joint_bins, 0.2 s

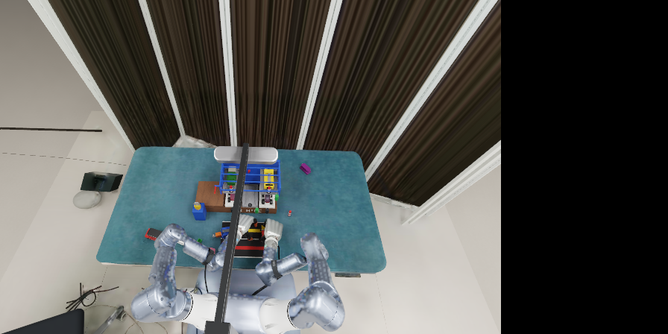R joints 64 -116 16 -94 -8 101 -36, 370 -73 36, 16 65 -75, 97 -24 0, 66, tips -26 85 121, -39 140 135, -34 77 77, -48 82 64, -65 80 58. L joints -69 -109 -17 -93 17 72 46, 370 -26 34, -12 -49 -86, 97 -25 0, 60, tips -4 89 127, 11 137 149, 13 82 72, 32 78 72, 49 80 66. Camera -93 -35 1273, 56 3 -82, 5 -100 0

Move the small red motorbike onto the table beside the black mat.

127 124 125 138 127 122 132 176 128 128 128 128 128 128 128 128 128 128 128 128 128 128 128 128 128 128 128 128 128 128 167 128 128 128 128 128 128 128 128 128 128 128 128 128 128 128
